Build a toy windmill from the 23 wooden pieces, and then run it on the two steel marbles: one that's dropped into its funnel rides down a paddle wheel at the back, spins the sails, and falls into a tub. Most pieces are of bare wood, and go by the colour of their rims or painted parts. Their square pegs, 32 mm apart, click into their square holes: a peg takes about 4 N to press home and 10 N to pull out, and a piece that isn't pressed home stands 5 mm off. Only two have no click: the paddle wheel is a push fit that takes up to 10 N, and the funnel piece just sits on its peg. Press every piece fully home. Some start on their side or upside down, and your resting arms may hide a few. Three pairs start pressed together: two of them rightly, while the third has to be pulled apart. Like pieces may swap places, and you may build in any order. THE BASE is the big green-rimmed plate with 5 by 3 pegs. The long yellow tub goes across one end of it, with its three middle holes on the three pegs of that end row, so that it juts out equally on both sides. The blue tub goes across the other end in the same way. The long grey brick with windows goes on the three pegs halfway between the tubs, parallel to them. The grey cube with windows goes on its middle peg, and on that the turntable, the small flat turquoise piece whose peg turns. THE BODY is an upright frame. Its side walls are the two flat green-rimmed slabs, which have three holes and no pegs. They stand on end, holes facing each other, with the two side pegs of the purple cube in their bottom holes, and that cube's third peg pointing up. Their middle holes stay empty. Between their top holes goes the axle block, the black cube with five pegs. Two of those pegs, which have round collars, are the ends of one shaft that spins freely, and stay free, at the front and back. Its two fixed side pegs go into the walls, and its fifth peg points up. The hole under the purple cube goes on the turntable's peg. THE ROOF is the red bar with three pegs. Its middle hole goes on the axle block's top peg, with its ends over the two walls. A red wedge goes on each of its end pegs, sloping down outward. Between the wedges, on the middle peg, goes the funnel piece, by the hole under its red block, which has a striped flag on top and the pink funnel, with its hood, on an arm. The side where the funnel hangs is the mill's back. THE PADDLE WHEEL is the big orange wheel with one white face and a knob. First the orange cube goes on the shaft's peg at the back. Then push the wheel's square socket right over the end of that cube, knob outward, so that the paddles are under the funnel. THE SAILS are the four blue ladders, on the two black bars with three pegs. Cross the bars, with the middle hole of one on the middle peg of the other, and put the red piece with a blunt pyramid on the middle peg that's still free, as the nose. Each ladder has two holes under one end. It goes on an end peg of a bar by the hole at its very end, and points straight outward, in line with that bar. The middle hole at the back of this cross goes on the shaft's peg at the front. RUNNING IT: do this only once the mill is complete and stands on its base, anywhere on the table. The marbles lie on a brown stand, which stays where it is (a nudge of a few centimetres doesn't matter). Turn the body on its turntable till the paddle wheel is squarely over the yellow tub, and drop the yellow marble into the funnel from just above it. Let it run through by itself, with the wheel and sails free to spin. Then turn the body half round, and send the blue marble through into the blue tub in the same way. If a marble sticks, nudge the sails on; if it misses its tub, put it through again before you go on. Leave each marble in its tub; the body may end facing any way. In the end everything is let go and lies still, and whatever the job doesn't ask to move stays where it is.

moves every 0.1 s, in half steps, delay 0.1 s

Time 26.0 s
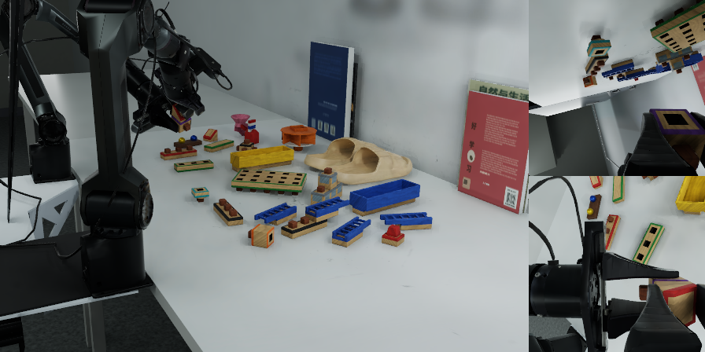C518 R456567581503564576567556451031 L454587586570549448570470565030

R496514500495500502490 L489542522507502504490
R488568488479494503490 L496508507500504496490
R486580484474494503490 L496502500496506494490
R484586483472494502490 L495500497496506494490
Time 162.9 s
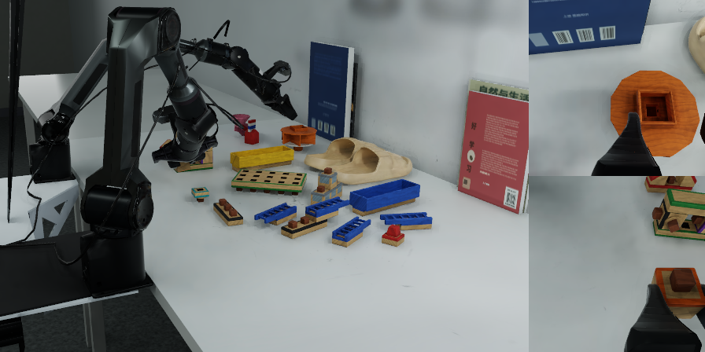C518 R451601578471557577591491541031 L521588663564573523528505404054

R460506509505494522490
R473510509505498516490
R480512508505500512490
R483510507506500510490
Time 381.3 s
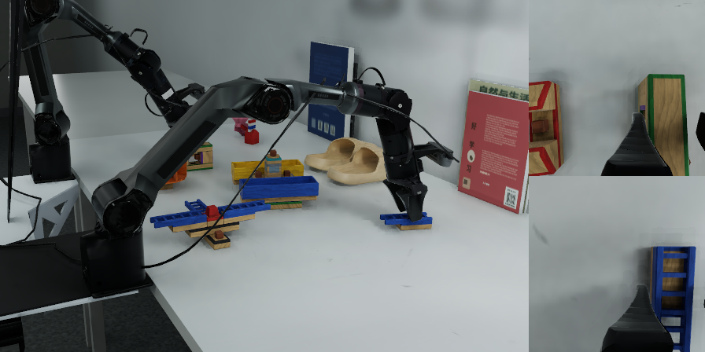C518 R570610521527596506515502401048 L459598617542588521537504407047

R504522500
R504518500
R502518501500500500460
R502518501500500500460
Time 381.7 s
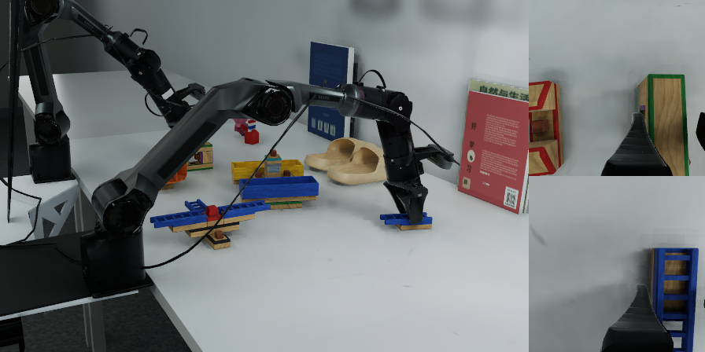C518 R571611521527596507515502401034 L459598617542588521537504407047

R502518501500500500466
R502516501500500500470
R502516501500500500470
R502516501499500502470
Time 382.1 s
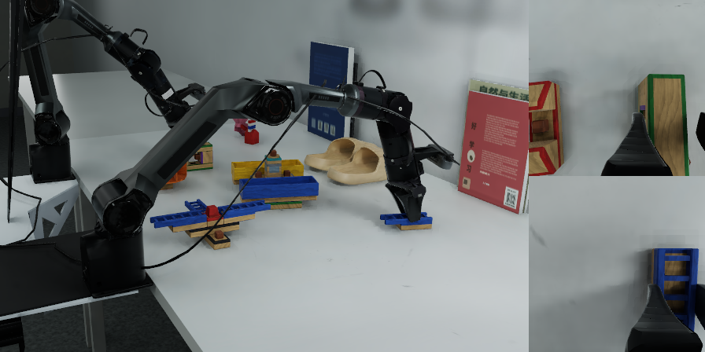C518 R571611522528596507515502401030 L459598617542588521537504407047

R500514500
R498512499
R498512499
R498512499
R498512499
R498512499
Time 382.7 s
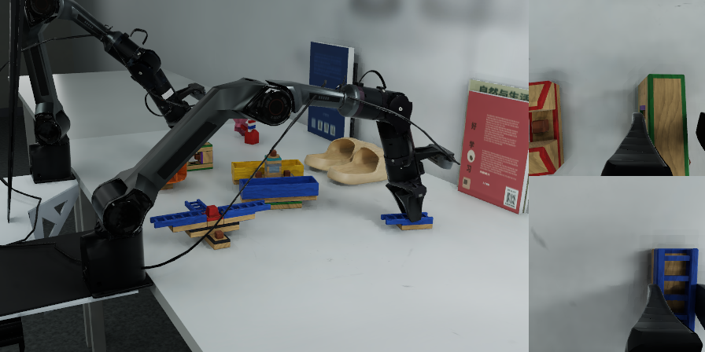C518 R571611522528596507515503401030 L459598617542588521537504407047

R498512499
R498512499
R498512499
R498512499
R496510498
R496510498
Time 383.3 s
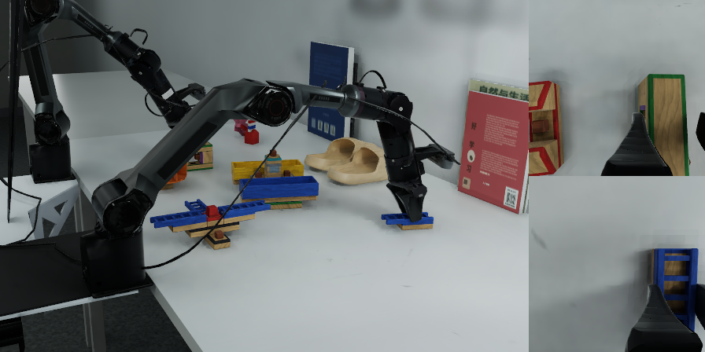C518 R571611522528596507515503401030 L459598617542588521537504407047

R496512498
R496492498
R496474498
R488454492497490501490
R478436485496478500490
R464416478493466501490
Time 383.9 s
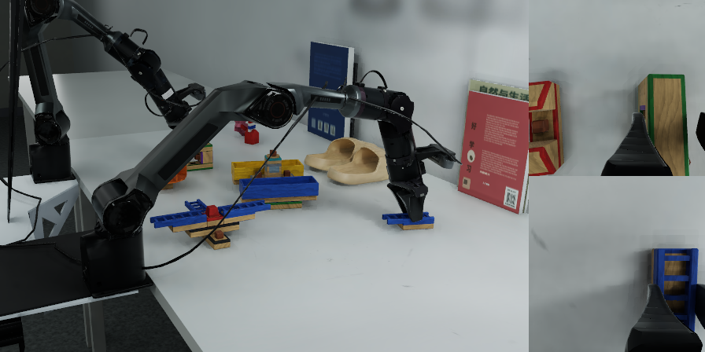C518 R571611521527596506520501402030 L459598617542588521537504407047

R457394474494458499490
R452386476496454496490
R446390478497452496490
R440404477496452498490
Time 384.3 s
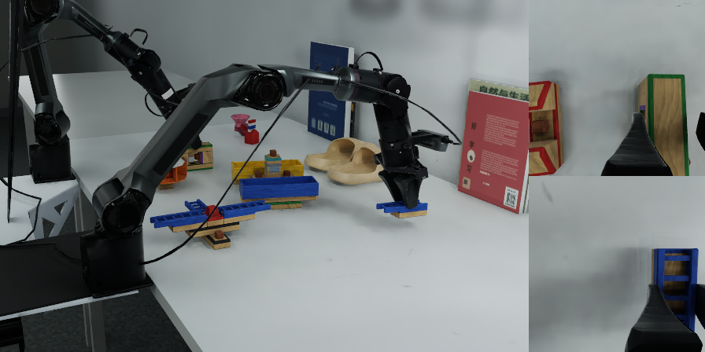C518 R565600516525596507543496410030 L459598617542588521537504407047

R434412476496452500490
R428422474496452500490
R426428474496452500490
R421438475497450501490
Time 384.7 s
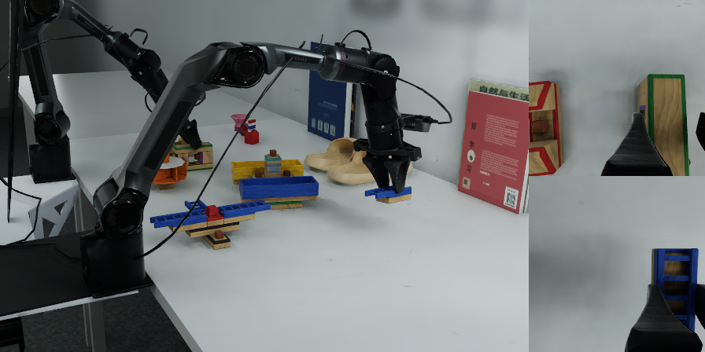C518 R556592511521597509565493424030 L459598617542588521537504407047

R417444475499450502490
R412452475499450502490
R410456474499452502490
R408462475501452503490
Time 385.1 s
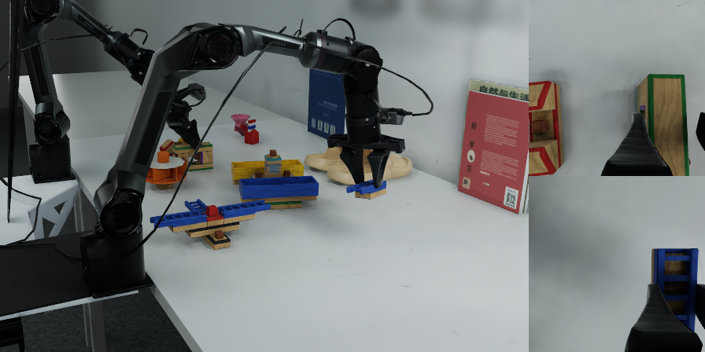C518 R544589505515598511583493445030 L459598617542588521537504407047

R407466476501452503490
R433466487504466500490
R432468489504466500490
R422470486504462500490
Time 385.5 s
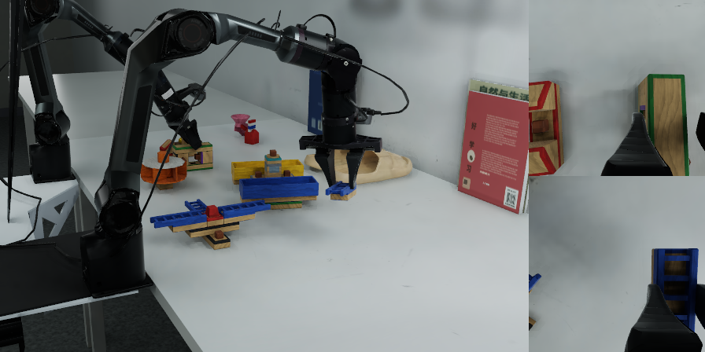C518 R534588502510599513593495463030 L459598617542588521537504407047

R436472491504470500490
R432474489507466499490
R422476486507464499490
R434476490507468499490
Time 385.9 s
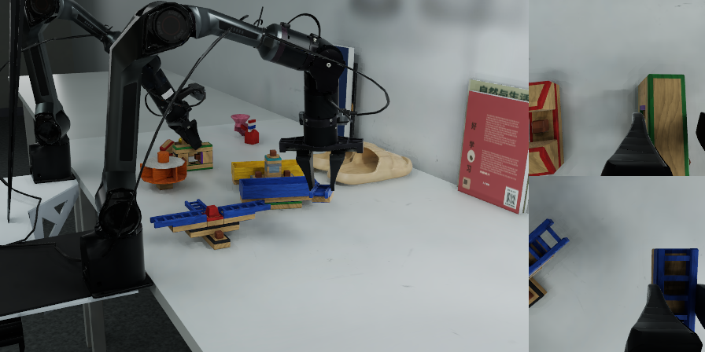C518 R523589498505599515598497482030 L459598617542588521537504407047

R430476492508466497490
R422478491508462497490
R434478494508470497490
R431480495509468495490
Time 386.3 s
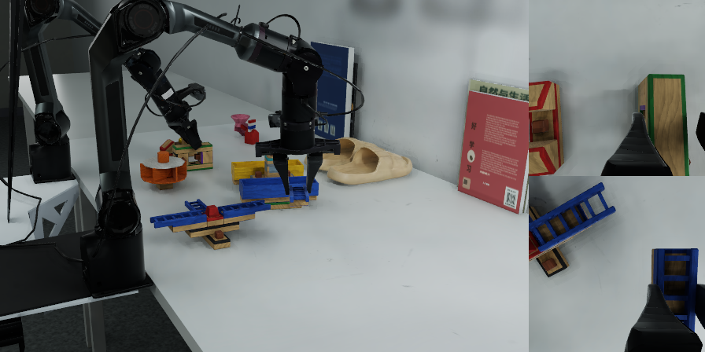C518 R513589496502599517600497502030 L459598617542588521537504407047

R423482493511464496490
R436482498511470496490
R434488499511468496490
R424492496511464496490
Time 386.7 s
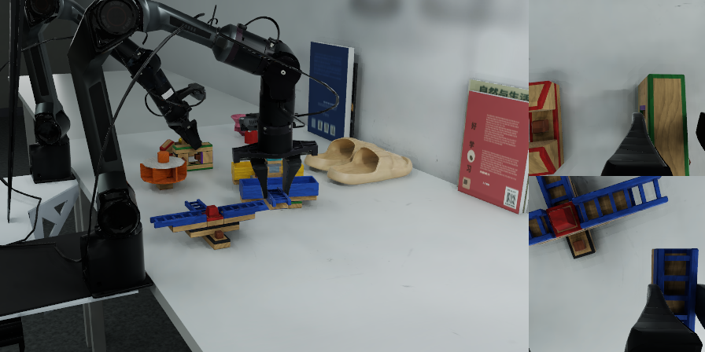C518 R505590494500598519599497516030 L459598617542588521537504407047

R435492497511470496490
R436502499511470501490
R437510502510474503490
R435514501509476504490
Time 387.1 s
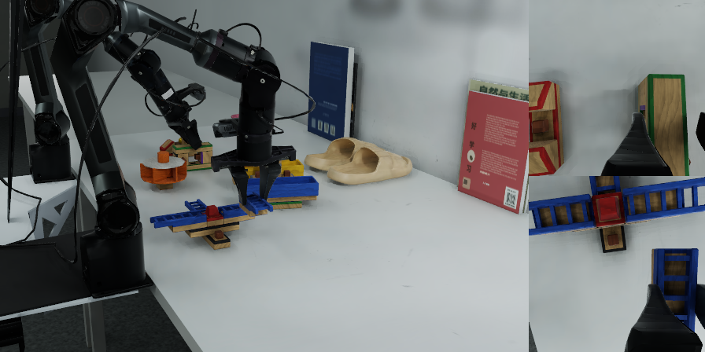C518 R494593493494597522594498534030 L459598617542588521537504407047

R452504503510482503490
R464506505508488502490
R472508506507494504490
R476508508505496503490
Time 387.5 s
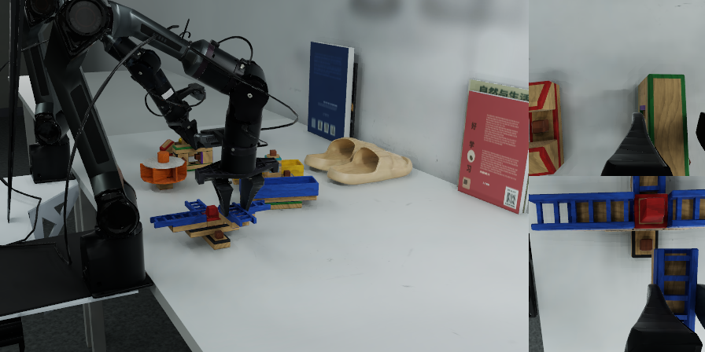C518 R487597492489597522591500541030 L459598617542588521537504407047

R480506508504498504490
R482504509504498504490
R484500510505498503490
R487500509505498503490
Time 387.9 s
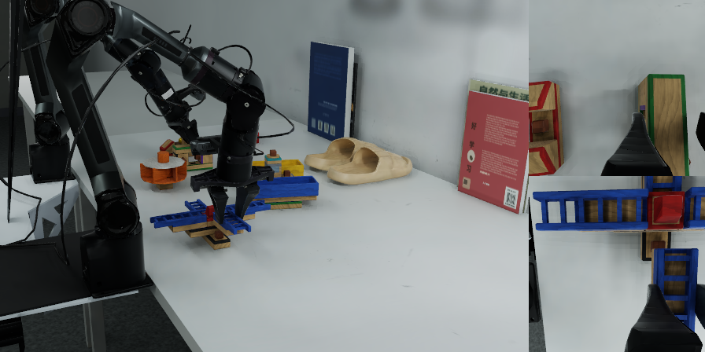C518 R486600491488597522591502541030 L459598617542588521537504407047

R488502510506498501490
R490504511506498501490
R490504511506498501490
R493498510
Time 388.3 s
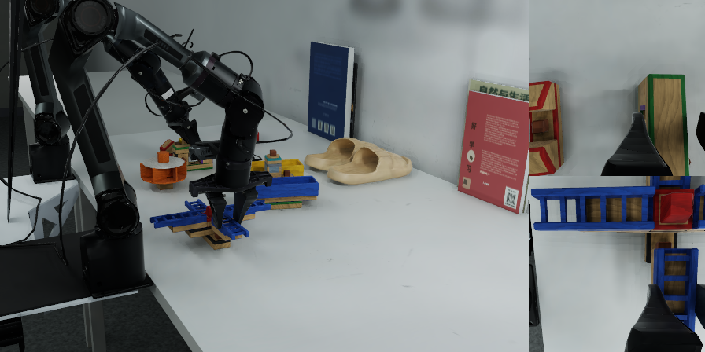C518 R485603491487597522591503542030 L459598617542588521537504407047

R493492510
R493488510
R493488510
R493488510
R491488509
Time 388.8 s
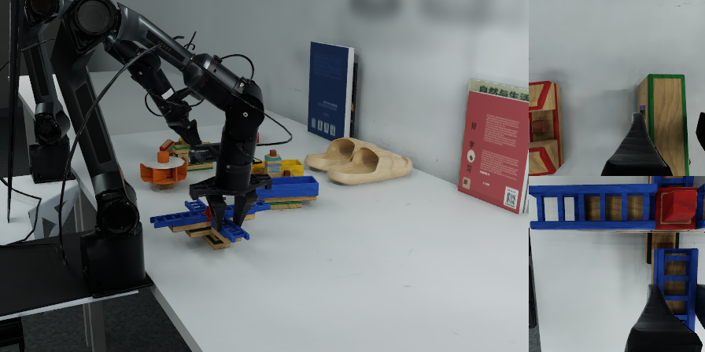C518 R485603492487596523591502542030 L459598617542588521537504407047

R492488507
R493490505
R494492504
R497496501
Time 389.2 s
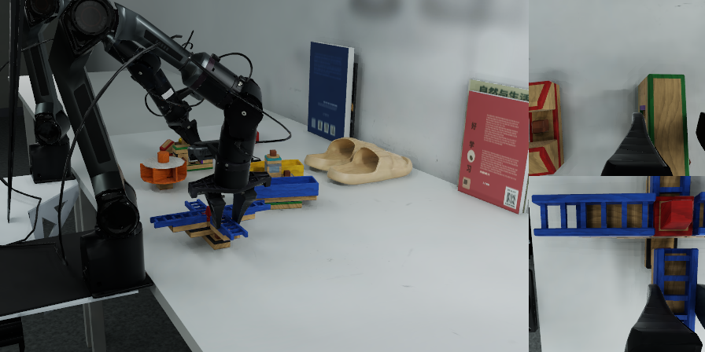C518 R484602493486596525591502542030 L459598617542588521537504407047

hold
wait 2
R497500505
R495502511502500501490
R496504509
